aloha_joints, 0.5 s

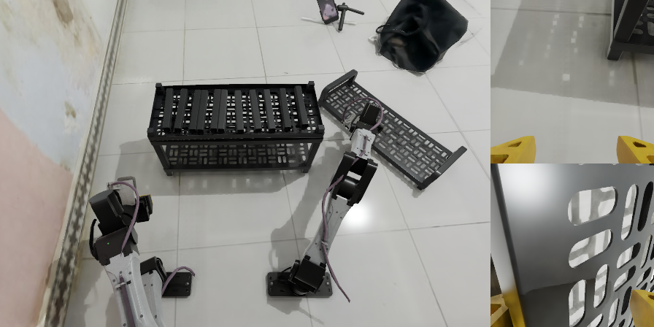R joints -27 152 130 -26 18 -73, 565 -563 32, 44 -56 -71, 44 -55 71, 59. L joints 27 34 32 -40 13 11, 218 286 159, 75 12 -65, 17 -99 1, 47. Camera -117 -35 940, 51 -1 -86, 0 -100 2
[0.466, 0.592, 0.566, -0.700, 0.235, 0.187, 0.50, -0.472, 2.647, 2.272, -0.455, 0.306, -1.268, 0.63]

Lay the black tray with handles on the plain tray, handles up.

[0.466, 0.592, 0.566, -0.700, 0.235, 0.187, 0.50, -0.484, 2.699, 2.338, -0.491, 0.302, -1.279, 0.64]
